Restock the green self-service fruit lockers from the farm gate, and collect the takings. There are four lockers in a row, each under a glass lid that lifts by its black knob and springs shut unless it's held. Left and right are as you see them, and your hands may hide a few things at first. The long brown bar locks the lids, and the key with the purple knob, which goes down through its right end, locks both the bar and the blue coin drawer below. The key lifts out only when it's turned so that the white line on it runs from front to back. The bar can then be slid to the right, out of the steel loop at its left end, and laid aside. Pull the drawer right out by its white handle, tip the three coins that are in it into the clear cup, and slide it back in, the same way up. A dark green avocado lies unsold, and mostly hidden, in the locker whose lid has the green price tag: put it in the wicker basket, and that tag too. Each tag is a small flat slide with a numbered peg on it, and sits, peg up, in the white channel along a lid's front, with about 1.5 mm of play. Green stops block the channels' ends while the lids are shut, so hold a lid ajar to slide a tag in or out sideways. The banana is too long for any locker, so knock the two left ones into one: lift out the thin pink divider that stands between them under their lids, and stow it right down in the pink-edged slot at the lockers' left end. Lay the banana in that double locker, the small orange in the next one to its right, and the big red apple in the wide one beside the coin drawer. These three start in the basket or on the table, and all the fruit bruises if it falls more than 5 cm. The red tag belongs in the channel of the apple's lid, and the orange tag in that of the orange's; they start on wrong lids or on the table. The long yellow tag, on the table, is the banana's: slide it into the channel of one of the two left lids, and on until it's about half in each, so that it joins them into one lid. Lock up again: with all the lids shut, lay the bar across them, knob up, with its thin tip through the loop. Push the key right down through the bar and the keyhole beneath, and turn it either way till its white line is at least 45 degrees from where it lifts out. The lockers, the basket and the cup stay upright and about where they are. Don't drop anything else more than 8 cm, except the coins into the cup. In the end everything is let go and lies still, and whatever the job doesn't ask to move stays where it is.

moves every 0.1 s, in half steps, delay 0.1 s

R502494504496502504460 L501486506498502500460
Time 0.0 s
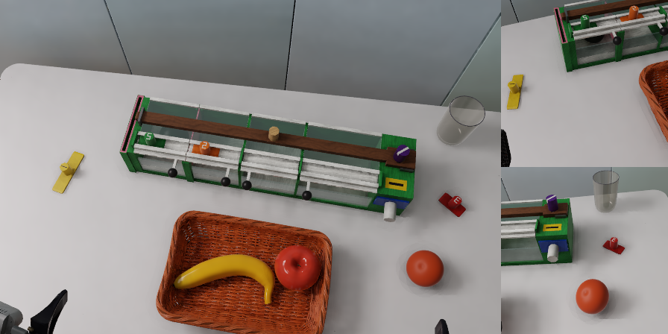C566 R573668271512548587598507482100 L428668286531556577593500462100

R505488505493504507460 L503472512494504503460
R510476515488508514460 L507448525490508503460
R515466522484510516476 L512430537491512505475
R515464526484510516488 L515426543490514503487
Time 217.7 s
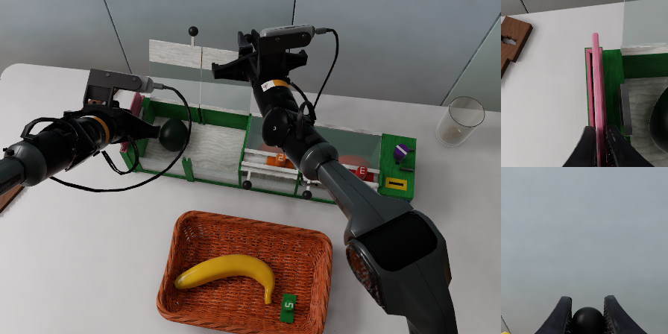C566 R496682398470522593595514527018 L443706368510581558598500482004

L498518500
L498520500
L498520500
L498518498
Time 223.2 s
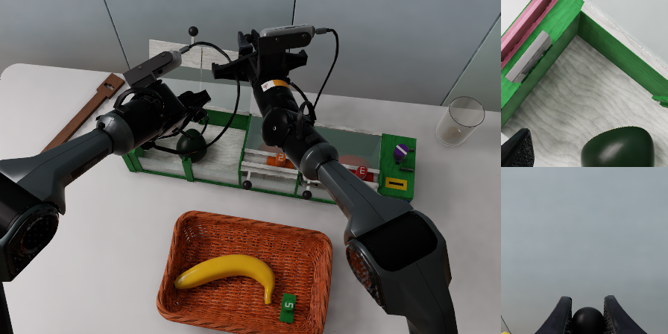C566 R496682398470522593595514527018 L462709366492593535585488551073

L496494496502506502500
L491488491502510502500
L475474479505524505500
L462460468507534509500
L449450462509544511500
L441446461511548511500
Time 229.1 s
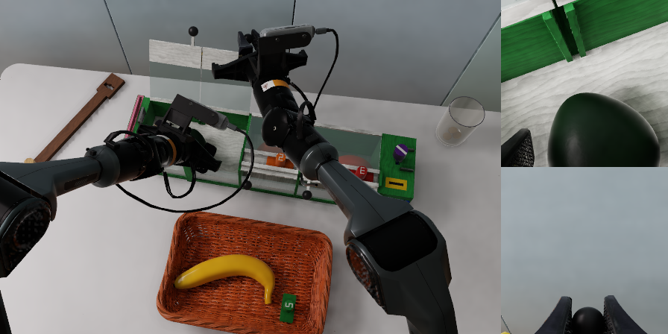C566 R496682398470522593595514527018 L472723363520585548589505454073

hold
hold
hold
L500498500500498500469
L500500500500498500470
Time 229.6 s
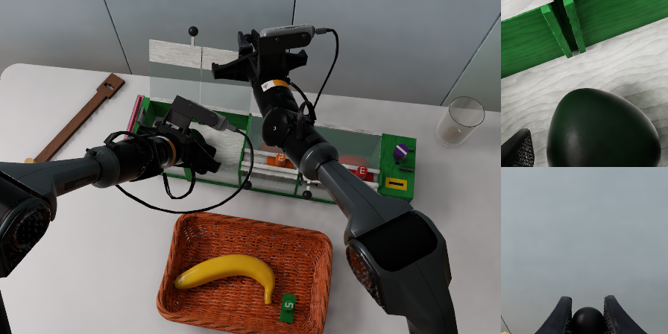C566 R496682398470522593595514527018 L472723363520586548589505454061

L500498500500500500482
L500500500500500502487
L500500500500500502487
L500500500500500502487
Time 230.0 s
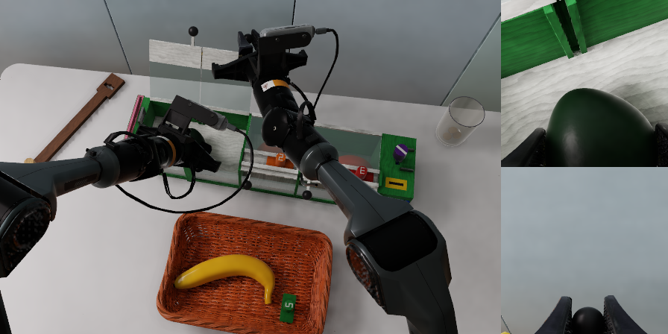C566 R496682398470522593595514527018 L471723363520586548589505455056

L500488496
L497474490
L490444485
L490416481502502500490
L486394480502508500490
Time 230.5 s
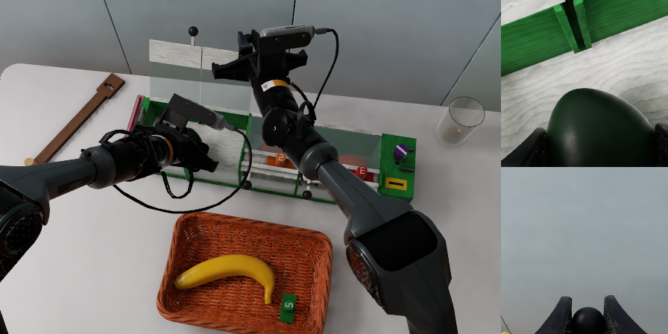C566 R496682398470522593595514527018 L470719362518586548589506455056

L481386478502514500490
L475378473500520500490
L468372472500524498490
L482382464502530498490
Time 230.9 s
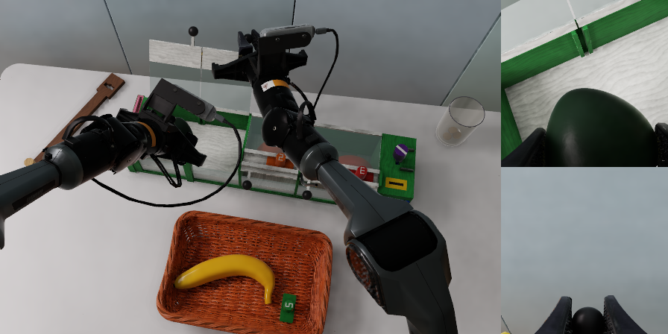C566 R496682398470522593595514527018 L467701357522586545585506447056

L501396456504534498490
L528434444504540498490
L545462438502542498490
L548480448502534498490
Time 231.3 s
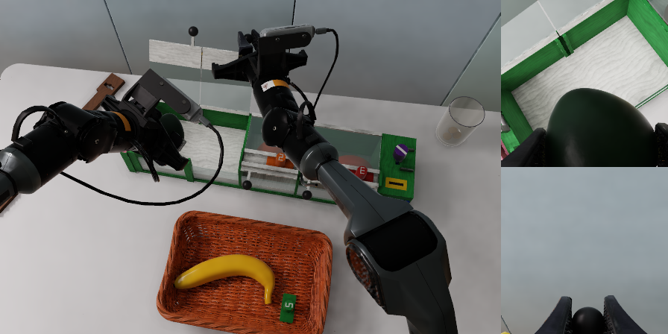C566 R496682398470522593595514527018 L467687349531586540573506432056

L552490442502534498490
L553494437502536498490
L550492444502532498490
L553492441502534498490
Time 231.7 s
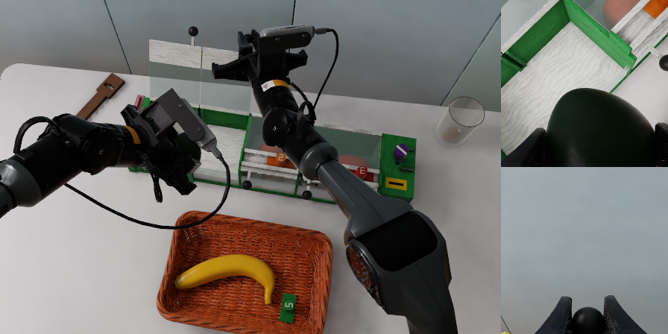C566 R496682398470522593595514527018 L476686338539586532556506417056

L555492439502536498490
L550494444502534498490
L551494440500536498490
L555494435500536498490
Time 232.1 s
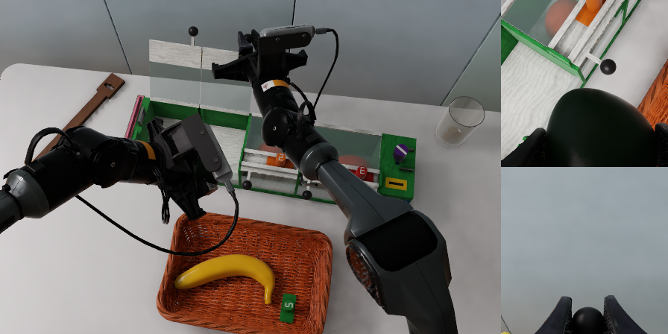C566 R496682398470522593595514527018 L483686329545586524539506408056

L550494442500532498490
L552496442502534498490
L555500439500536498490
L550502446500532498490
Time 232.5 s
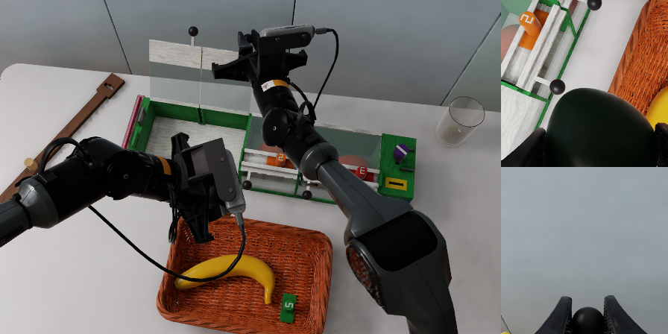C566 R496682398470522593595514527018 L490685321548586517523506403056

L555520451500528498490
L559532457500524496490
L558536465502520496490
L555546471502516496490
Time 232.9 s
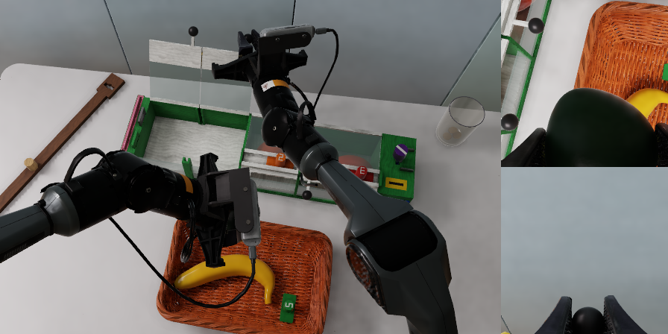C566 R496682398470522593595514527018 L498689312550586507507504400056

L554558476502512498490
L556566477502510498490
L544552483502506498490
L543552485502506498490
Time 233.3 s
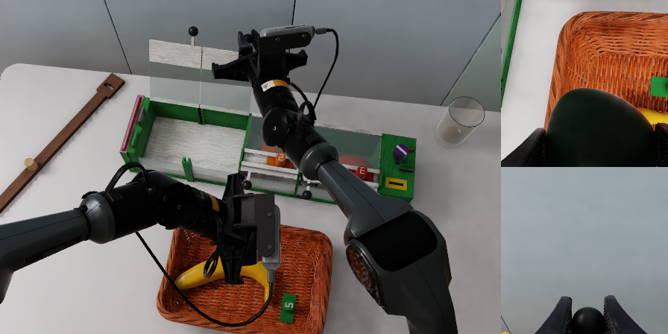C566 R496682398470522593595514527018 L507700307551586503498504400056

L546556484502508496490
L552566480502510496490
L543550485502508498490
L541552487502506498490
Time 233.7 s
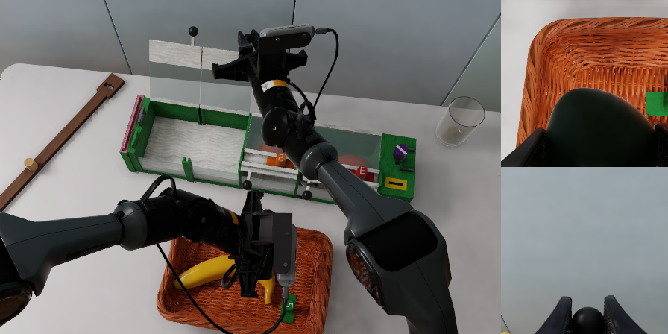C566 R496682398470522593595514527018 L513710303551586499492504400056

L539552489502504498490
L541550493504504496490
L534536496504504496490
L527528503
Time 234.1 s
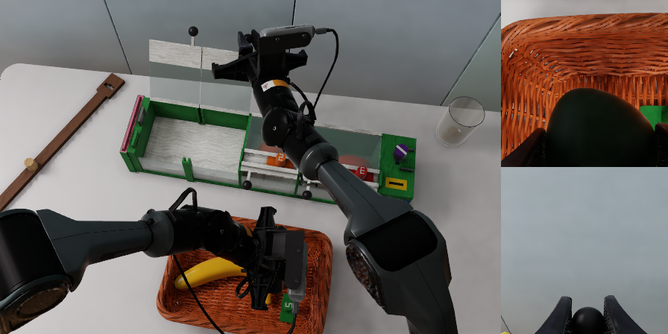C566 R496682398470522593595514527018 L517720300550586497488504401056

L523524505
L519524506
L517520506
L515516506
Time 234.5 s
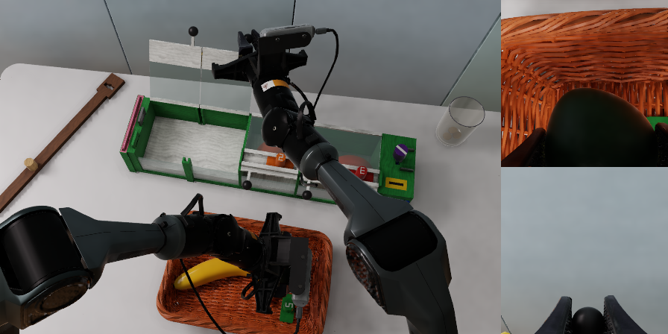C566 R496682398470522593595514527018 L519724300551586497488504401056

L513512507
L513512505
L511512505
L511512505
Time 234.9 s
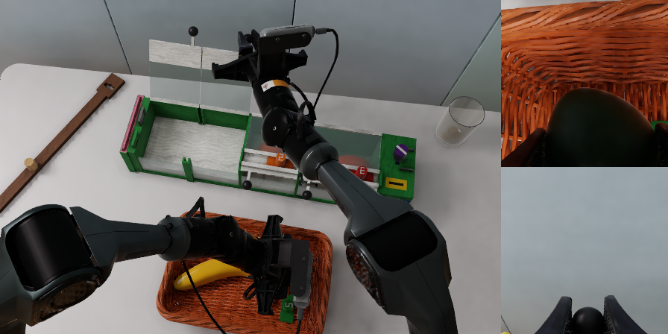C566 R496682398470522593595514527018 L519727300551586498488504401056

L509508505
L509504505
L507500505
L507498505
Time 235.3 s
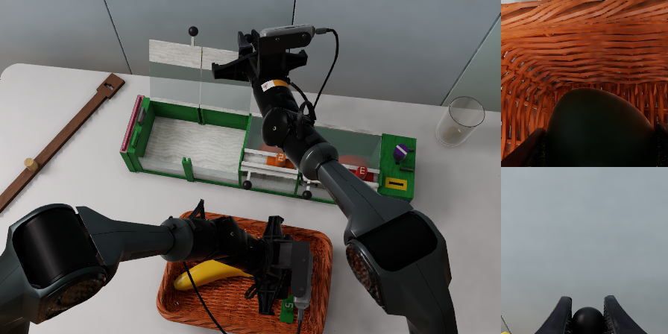C566 R496682398470522593595514527018 L520728300551586498488505401056

L507498505
L507498505
L507498505
L506498503
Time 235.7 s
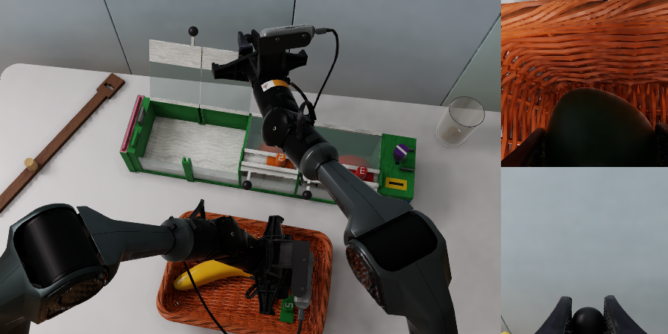C566 R496682398470522593595514527018 L520728301552586499489505401056

L504498502
hold
hold
hold
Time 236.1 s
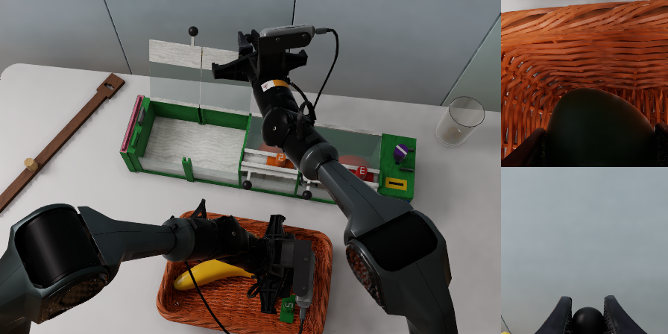C566 R496682398470522593595514527018 L521728301552585499489506401056

hold
L500500500498500500514
L500500498498500502514
L498500498498500502510
hold
